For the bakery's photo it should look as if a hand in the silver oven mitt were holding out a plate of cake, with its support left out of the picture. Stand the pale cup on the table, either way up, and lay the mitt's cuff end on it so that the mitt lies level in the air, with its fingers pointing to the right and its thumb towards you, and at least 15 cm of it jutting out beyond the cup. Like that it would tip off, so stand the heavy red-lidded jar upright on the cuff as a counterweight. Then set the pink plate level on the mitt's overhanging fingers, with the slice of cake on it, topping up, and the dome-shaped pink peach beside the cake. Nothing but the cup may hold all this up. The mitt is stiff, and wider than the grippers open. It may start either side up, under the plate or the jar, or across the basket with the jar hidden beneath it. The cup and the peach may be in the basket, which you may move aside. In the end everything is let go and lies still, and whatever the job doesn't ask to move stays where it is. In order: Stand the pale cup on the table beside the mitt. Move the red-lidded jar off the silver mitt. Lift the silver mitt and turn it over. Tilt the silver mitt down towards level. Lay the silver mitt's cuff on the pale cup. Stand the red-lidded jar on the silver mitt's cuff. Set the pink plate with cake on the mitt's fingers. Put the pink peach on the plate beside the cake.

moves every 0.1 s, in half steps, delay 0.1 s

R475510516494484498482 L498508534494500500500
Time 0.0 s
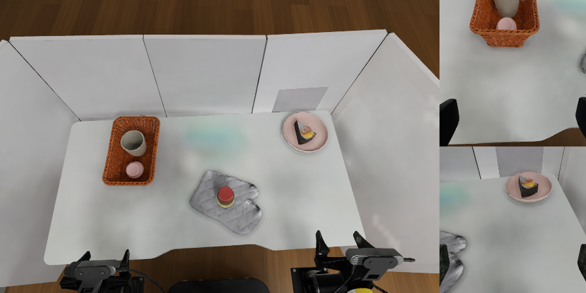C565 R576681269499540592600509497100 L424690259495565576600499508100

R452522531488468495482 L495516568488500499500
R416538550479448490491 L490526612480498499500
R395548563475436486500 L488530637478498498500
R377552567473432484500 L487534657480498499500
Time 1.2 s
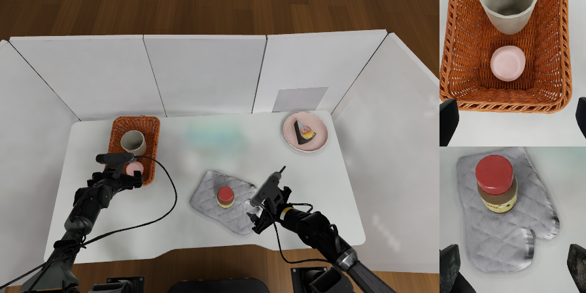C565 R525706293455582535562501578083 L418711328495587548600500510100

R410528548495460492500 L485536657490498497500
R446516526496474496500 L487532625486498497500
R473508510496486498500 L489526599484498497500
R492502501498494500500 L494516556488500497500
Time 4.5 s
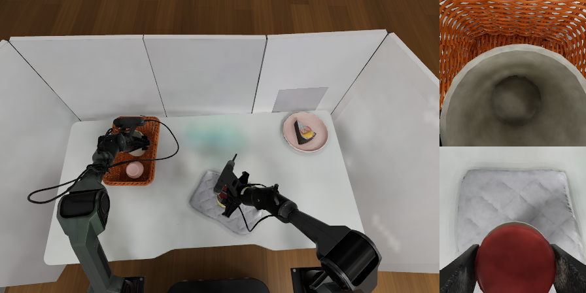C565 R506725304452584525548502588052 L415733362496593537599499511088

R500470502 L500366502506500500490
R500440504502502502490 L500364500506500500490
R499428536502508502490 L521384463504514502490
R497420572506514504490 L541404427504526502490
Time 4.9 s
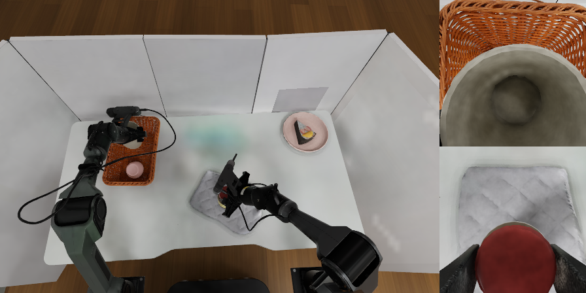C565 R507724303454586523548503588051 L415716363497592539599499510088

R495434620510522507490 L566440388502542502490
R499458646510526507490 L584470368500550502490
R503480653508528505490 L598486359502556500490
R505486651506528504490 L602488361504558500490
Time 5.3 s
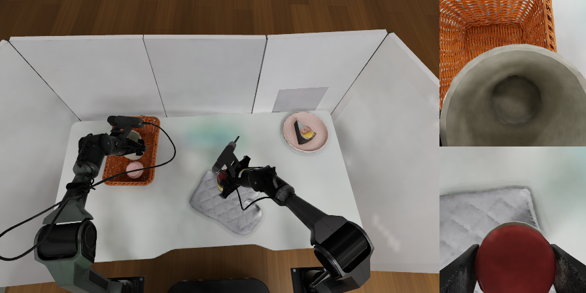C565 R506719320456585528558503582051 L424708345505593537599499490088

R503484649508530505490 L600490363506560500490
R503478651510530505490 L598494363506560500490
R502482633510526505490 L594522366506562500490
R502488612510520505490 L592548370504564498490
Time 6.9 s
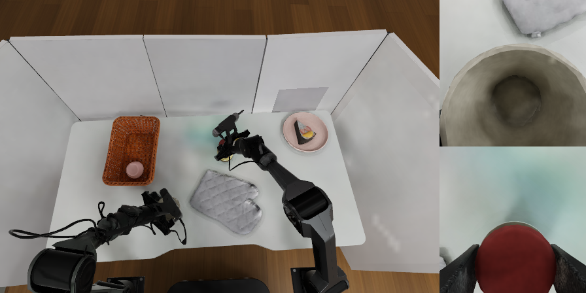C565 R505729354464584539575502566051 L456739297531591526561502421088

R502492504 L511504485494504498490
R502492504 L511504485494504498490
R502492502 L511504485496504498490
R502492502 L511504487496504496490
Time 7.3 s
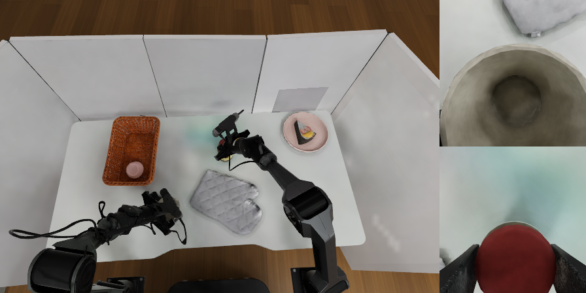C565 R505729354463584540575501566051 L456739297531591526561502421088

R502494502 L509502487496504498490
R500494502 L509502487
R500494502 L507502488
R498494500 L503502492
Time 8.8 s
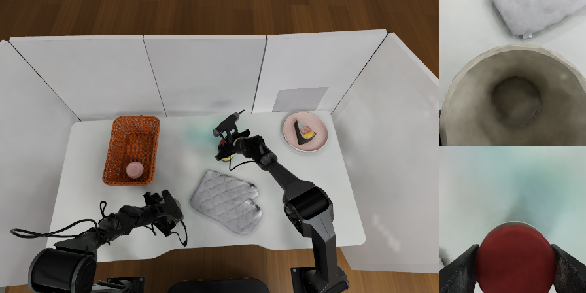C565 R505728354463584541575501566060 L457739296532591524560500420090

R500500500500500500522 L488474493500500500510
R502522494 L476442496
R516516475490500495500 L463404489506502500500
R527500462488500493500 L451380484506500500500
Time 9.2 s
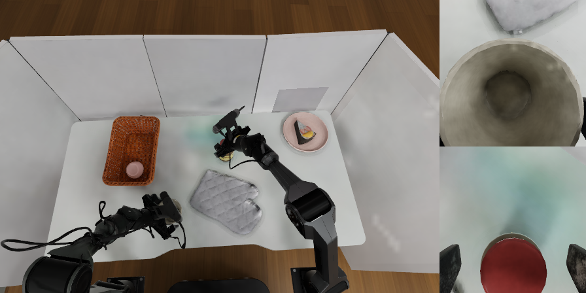C565 R505724356462582543575500566082 L456735292534592521559497419099

R549472437489492489500 L453386489506500502500
R564446420489482485500 L456398493506498504500
R579484401484456471500 L470432504508496505500
R586532388481434459500 L481458513508496503500
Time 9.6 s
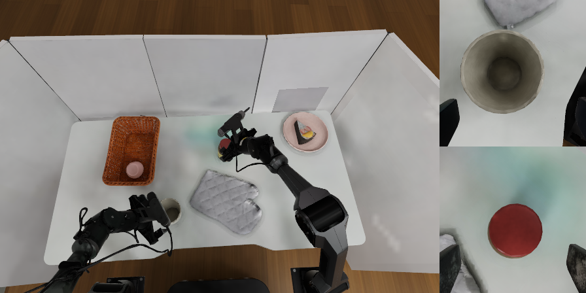C565 R513716346464585538569497572082 L450719287534592519557496418099

R591576376476420448500 L489476519510496503500
R592590368472414446500 L492478525512496501500
R591584372474414448500 L492478527512496501500
R591576378476416448500 L492480527512496501500
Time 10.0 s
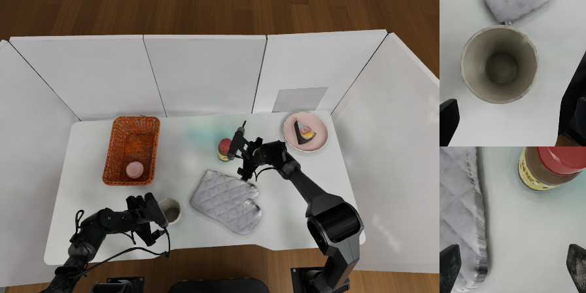C565 R529726328476596515530493595082 L450718287534592519557496418099

R578562397479432456495 L494484522510496501500
R564550416483446465495 L495490514508498501500
R538532445485466479500 L497494510
R521518463489482487500 L497496508
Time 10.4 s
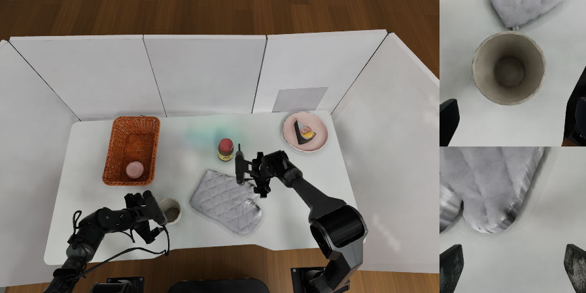C565 R540732318491600504500496600078 L449717289533592522558498419099

R512510475490492493500 L500498504
R510510477492496493500
R510510477492496495500
R510510477492496495500
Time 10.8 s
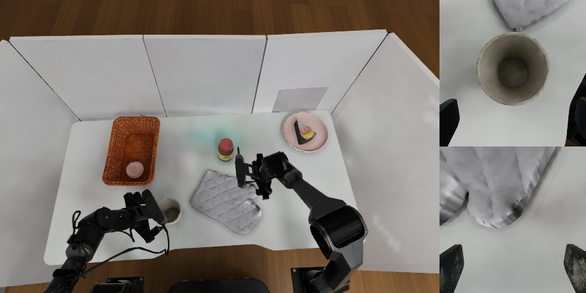C565 R541732318493600503496496600077 L449716289533591523559499419099

R507508480492496495500
R505506486494498498500
R503504492
R500502498
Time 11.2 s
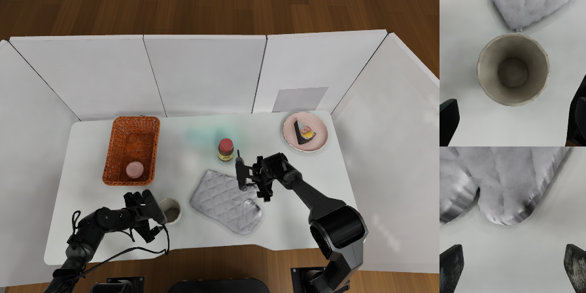C565 R542733315494600500494499600077 L449716289533591523559499419099

hold
hold
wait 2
R500524502 L512474505504498496460
R502548502 L521448510509496491460
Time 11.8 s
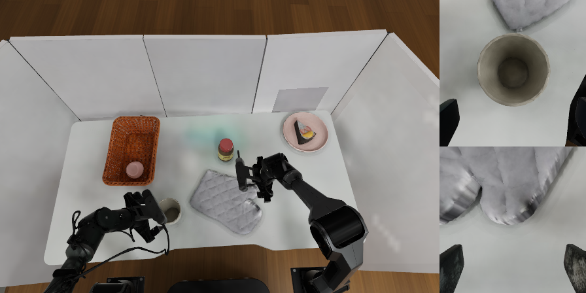C565 R542733315495600500494500600077 L449716290533591524559500419093

R502572502500502500500 L539406517515492483469
R500584506 L555378520520492477488
R495574508 L565360519522490474500
R493560508 L567354519522488472500
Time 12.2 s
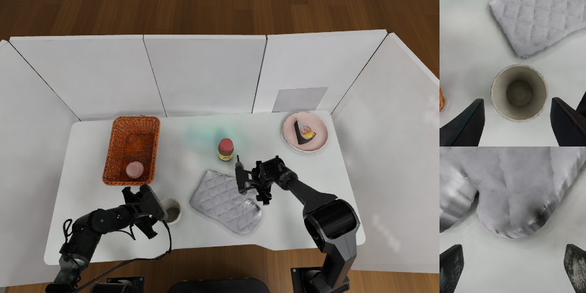C565 R543743314496600498494502600077 L454701294539585536562504422056

R486540505 L567350519522488470500
R476526504 L565350521522488470500
R472518502 L561356520522490474500
R470514504 L557360522522488476500
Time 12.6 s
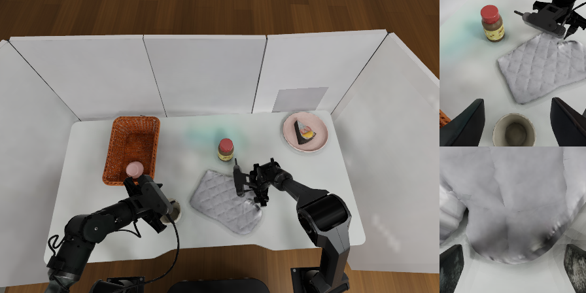C565 R541750314496600498492502600077 L465676298549572549567504426056

R477508508504504502500 L543386521520488479500
R485506511504504502500 L533408518515490483500
R489506509 L517446511509494491500
R491506509 L508472507504496496500
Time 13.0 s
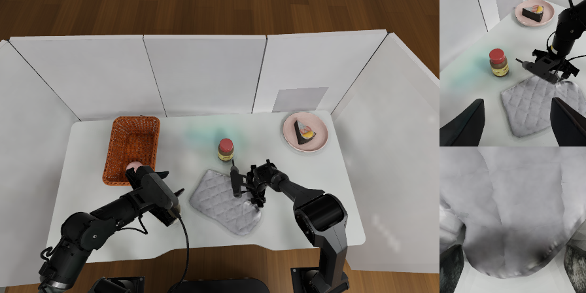C565 R539750313496600498493502600077 L473659301554561558571504430056

R491506509 L504490506
R491506509 L502496506
R493506508504502502460 L502494506
R495506508502502502460 L502494506
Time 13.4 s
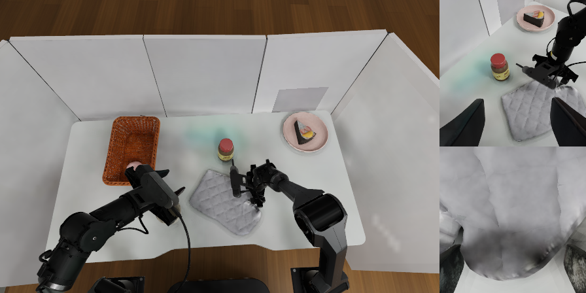C565 R538750314495600499494501600070 L473657301554561559572504431056

R498506502500502500475 L502496506
R500504500500502500479 L502500504
R502474498498504500479 L502502502
R506446496498506500479
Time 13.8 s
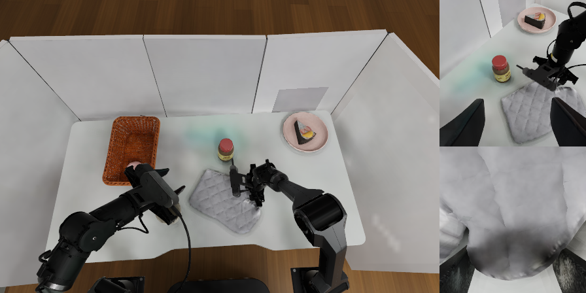C565 R538750314495600500494500600059 L473656301554560559572504431056

R502402502512498503490
R495364510530490504490
R486340523556476508490
R480336525572464509490
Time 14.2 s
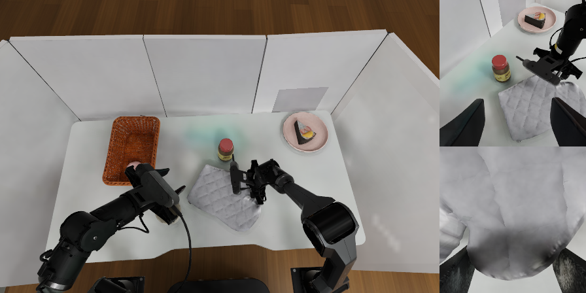C565 R536734316492599512491487599059 L473656301553560559572504431056

R476336530583456510490
R473334536589454512490
R471330538589454512490
R469328538589454514490
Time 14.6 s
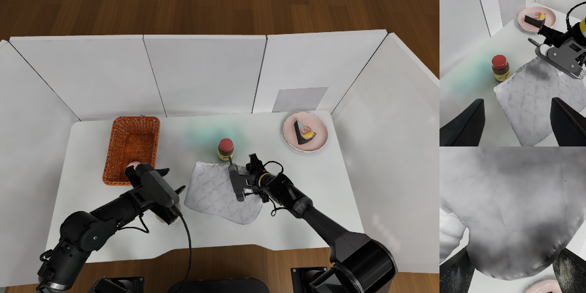C565 R533714321481587546473450582059 L473656301553560559572504431056

R467324538591454515490
R465324536591452513490
R459326539593454513490
R455328541593454515490
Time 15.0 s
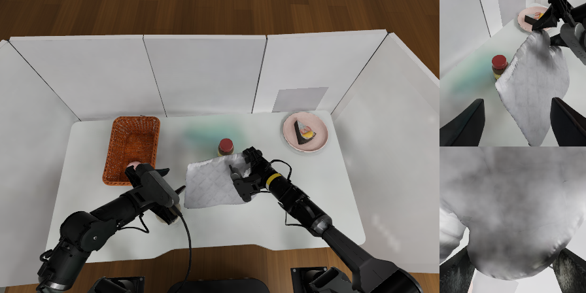C565 R527691330459555572461417541059 L473656301553560559572504431056

R455328541593458513490
R455334539589460516490
R462360531575464511490
R470380522561470510490
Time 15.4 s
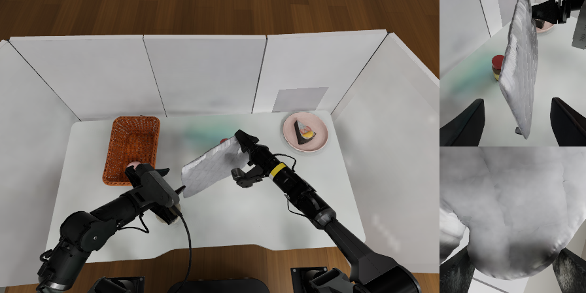C565 R518666341435511575465408483059 L473656301553560559572504431056

R485418509540482507490
R496448500522492504490
R502468496512498503490
R506474498508500503490
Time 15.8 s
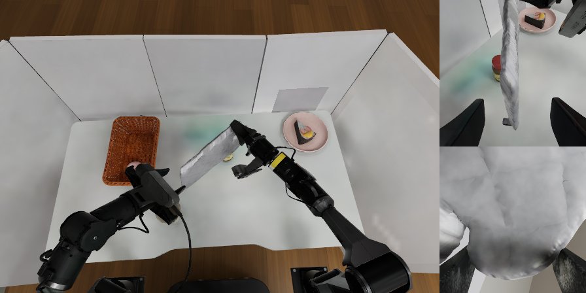C565 R515659343429500571469410469059 L473656301553560559572504431056

R506472498508500503490
R506472498508500503490
R506476496506500502490
R504482496
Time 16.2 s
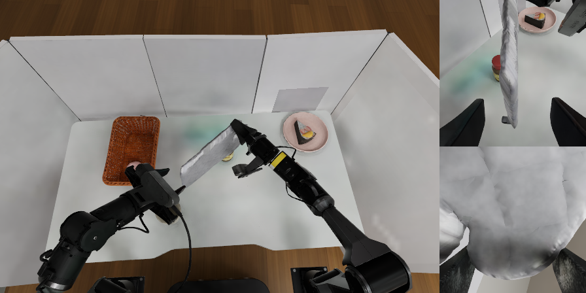C565 R515658343429499571469411467059 L473656301553560559572504431056

R502486496
R502490496
R500494498
hold
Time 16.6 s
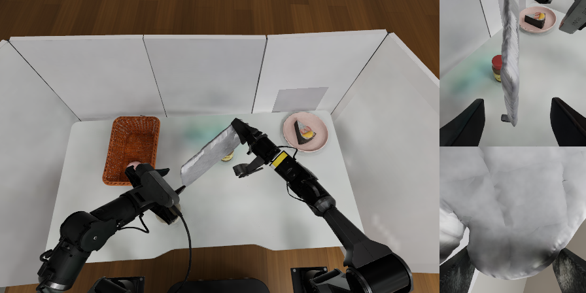C565 R516657343429497571469411466059 L473656301553560559572504431056

hold
hold
L509502517498500502500
L518502533494500506500
L523512538494500506500
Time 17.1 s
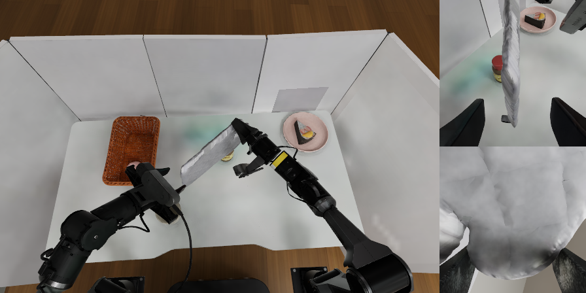C565 R516656343429497571469411466059 L474656302553560559572504431056

L527524536
L526530528
L524526526
L522524526
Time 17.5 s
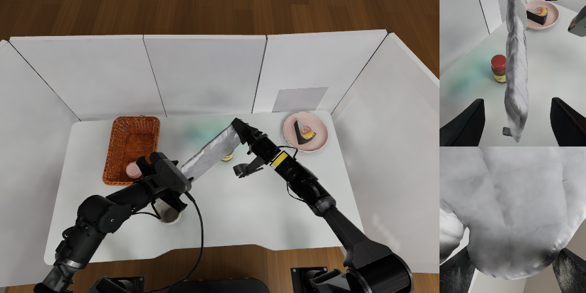C565 R516656343429497571469411466059 L478660308552564557572504431056

L520526524
L513522515
L506516504
L500510500
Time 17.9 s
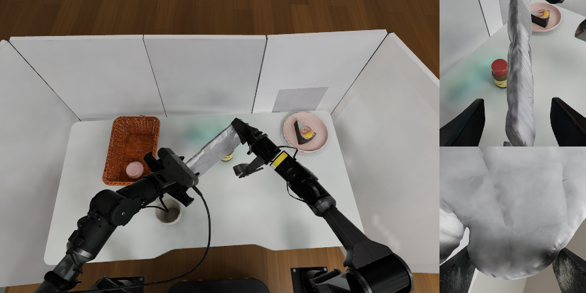C565 R516656343429497571469411466059 L482662312552563558572504431056

L500510498
L500510498500500500460
L500510498500500500460
L500506498500500500460
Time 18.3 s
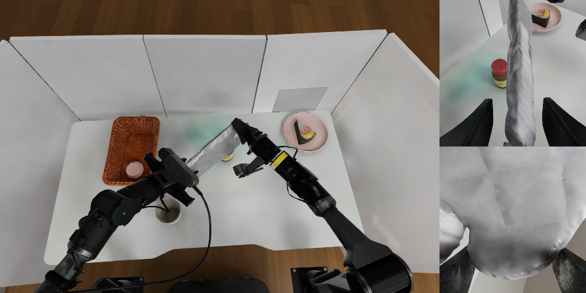C565 R516656343429497571469411466059 L482663312552563558572504431032

L500502498500500500477
L498500500500500500487
L498500500500500500487
R500500500500500500520 L498500500500500500487
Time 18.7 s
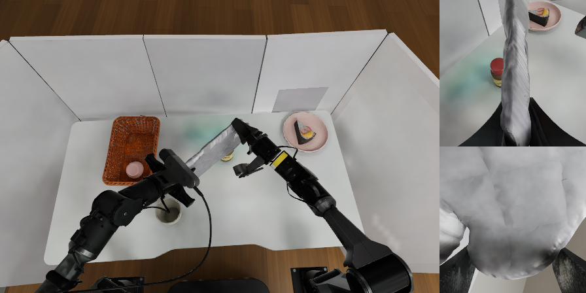C565 R516656343429497571469411466059 L482664312552563558572504431014

R502500500500500500520
R500500500500500500514
R500502498 L500496502
R520498497 L500494502
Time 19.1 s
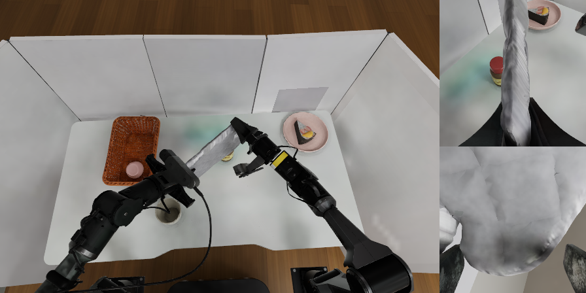C565 R516656343429497571470411466077 L482665312552564557572504431014

R542492497 L500494500
R571498463 L500494500
R587512430496500498500 L500496500
R572530415469510510500 L508502505515506509490
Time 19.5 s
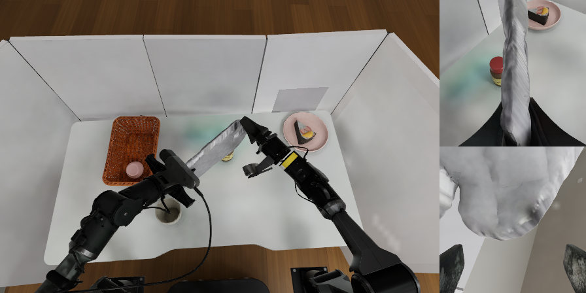C565 R524653340430495571470411465077 L482665312552564557572504431014

R550542419442520522500 L513508509531512520490
R529550432425532533500 L521522518552522534490
R522562443417540538500 L529532520563528545490
R522564447411544536500 L534536523575534550490
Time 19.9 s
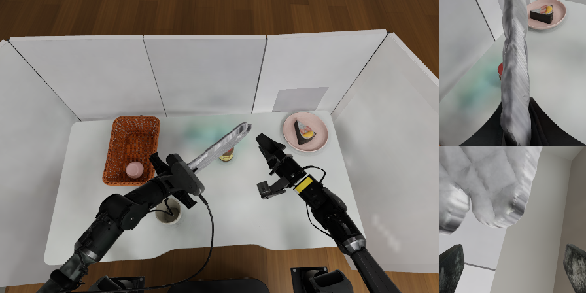C565 R530655325437505578480402491077 L484667313549559563565523428014

R528562448405542535500 L538536523578538552490
R537556457412536530500 L543538521582546552490
R525542464430520523500 L535524513556534534490
R515542453428508525500 L537522509556536534490
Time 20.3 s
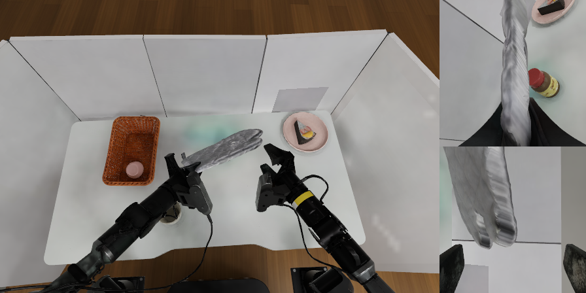C565 R534662316452531582504407537077 L488673317549545575537567435014

R514542447421512532500 L539526511559542538490
R518544441415516536500 L545536513569552547490
R516546439413522536500 L543542513567558549490
R515546437413524534500 L543542511565560549490
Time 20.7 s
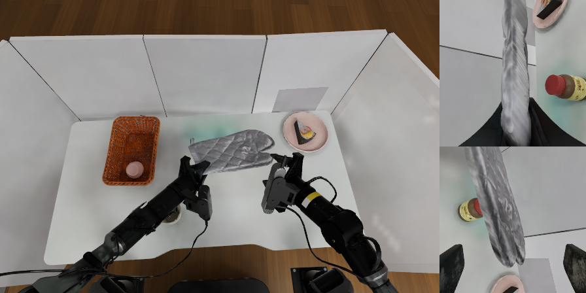C565 R536666306451553569523432569077 L495678320558533574506590456014

R510538447428522527500 L541540509559562544490
R507534458442516520500 L542540507557562540490
R514560473449516514500 L534528506552560534490
R525584482451520512500 L526522504548558530490
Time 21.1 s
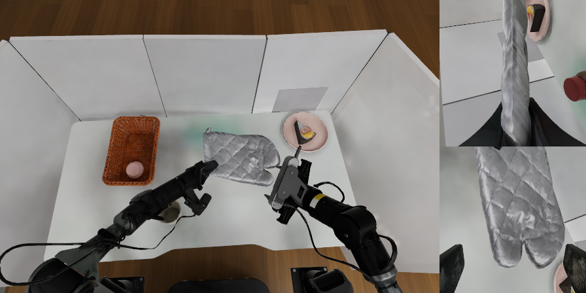C565 R538669297449568552543467584077 L501686322576527559470595495014

R539626485439528516500 L516512497531540518490
R549660482426534519500 L511506493515524509490
R544650479430530519500 L507502492504510502490
R534624476441522518500 L506500494
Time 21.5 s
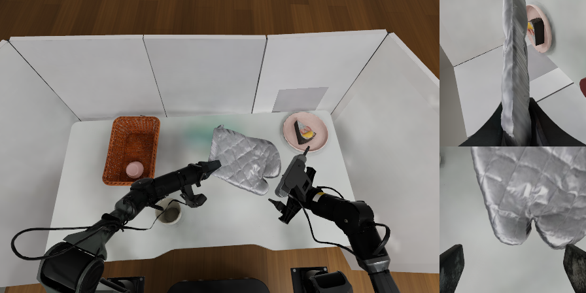C565 R544684296450576541559495581077 L503687322582526550463592513014

R517574481465510512500 L504500496
R505542484479502507500 L504500496
R499522486488496501500 L502500496
R497520484490494501500
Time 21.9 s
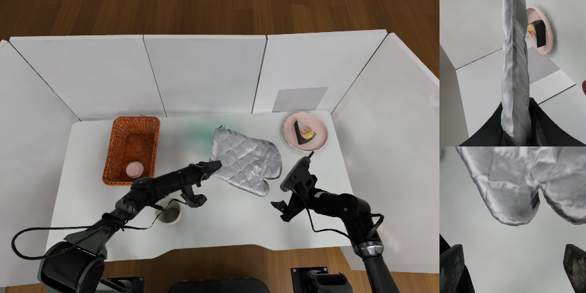C565 R547694295449580533566511574077 L503687322583526549463592514014

R497518486490496501500
R497518486492496501500
R497516488492496499500
R499510490
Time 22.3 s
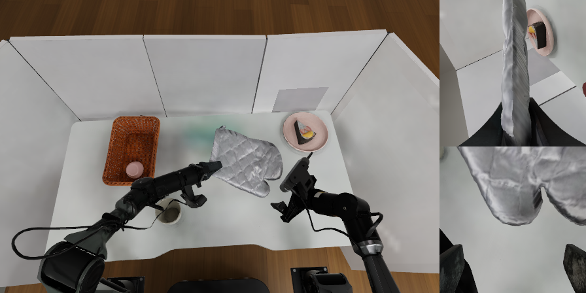C565 R547695294449580531565513575077 L503687322584526549464592513014

R498506494
R500502498
hold
hold
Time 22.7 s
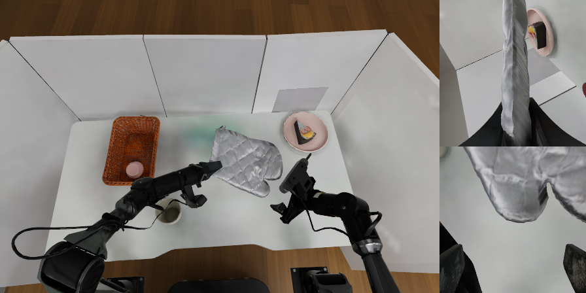C565 R547696293448581529565515575077 L503687322584526549464592513014

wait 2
R489520513498496502500
R478540528494494504500
R467558534496496504500
R459566533
R464558527
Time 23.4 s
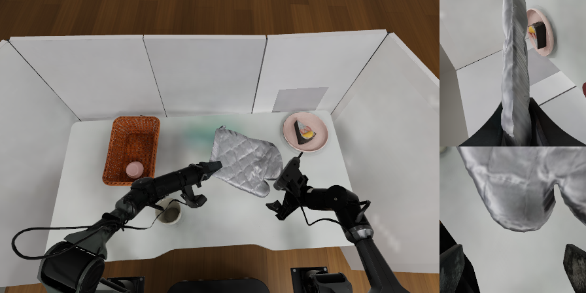C565 R543703296447581523562519576077 L503687322584526549464592513014

R468550524506504502500
R476524524506504502500
R478502524506504500500
R480490525
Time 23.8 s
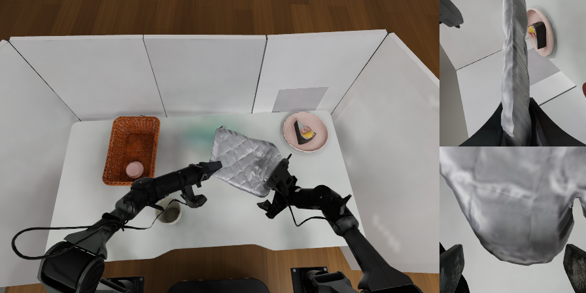C565 R538711298446581523561519577077 L503687322584526549464592513014

R482482529
R490484525506504500500
R497488520506502500500
R501490516
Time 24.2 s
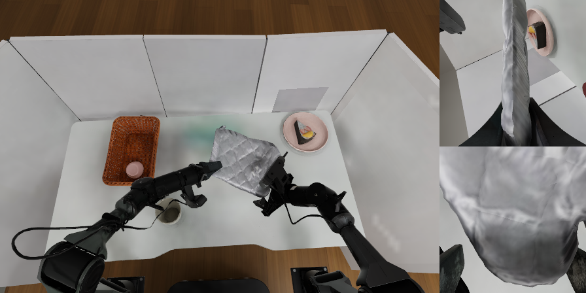C565 R536710300446581523561520576077 L503687322584526549464592513014

R501490516
R499490516
R499490514
R499492512504502500461
R499496510504502500461
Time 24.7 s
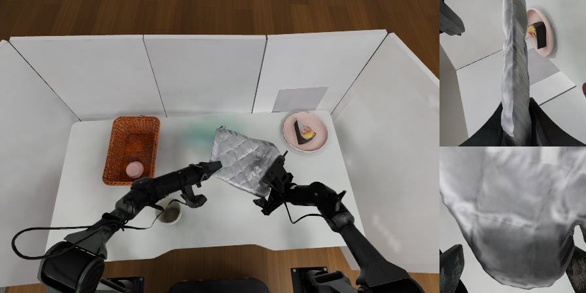C565 R536710301446581524562519576070 L503687322584526549464592513014

R498496504502500500475
R496496500500500502480
R496496498500500502480 L500502500500500500535
R496496498500500502480 L500502500500500500535
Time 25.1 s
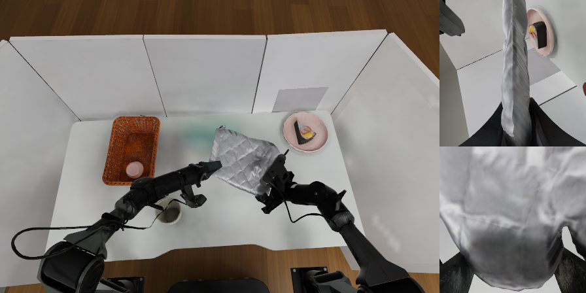C565 R536710302447581525563518576058 L503687322584525549464592513017

R496498498 L477496488500500502527
L454490475500500502508
L425472456494496500500
L408458443488492495500
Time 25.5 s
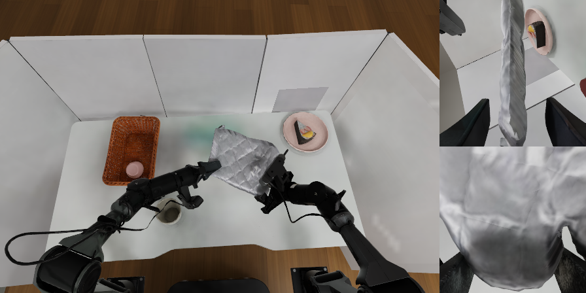C565 R535709302446580525562518576058 L499686320583526549464592513047

L435428455467476482500
L468406474450462470500
L508412501437450459500
L528426522433444455500
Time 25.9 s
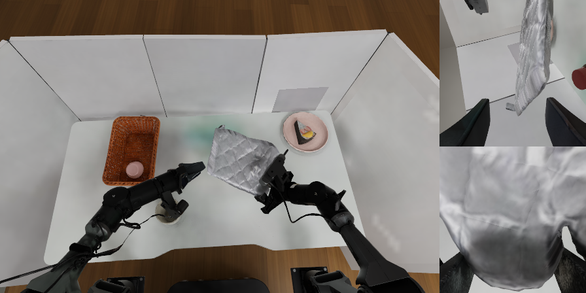C565 R535709302446580525562518576058 L490673315579526556474596491047

R475506480499496492490 L555458544435440451500
R451514462497494484490 L574480557437438451500
R416528436496490474490 L583498566435438453500
R399536423496488466490 L583508570429436455500
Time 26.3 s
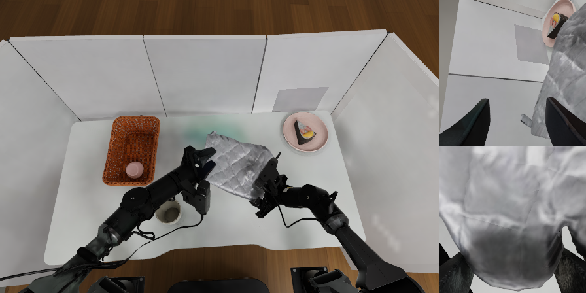C565 R528711295450584519559517579058 L503665324564530571512587452047

R386540416499486462490 L547516570436444463500
R423528450502494474490 L520524556446460474500
R419528452502494474490 L502538560442466474500
R406530443502492472490 L491552572436464469500
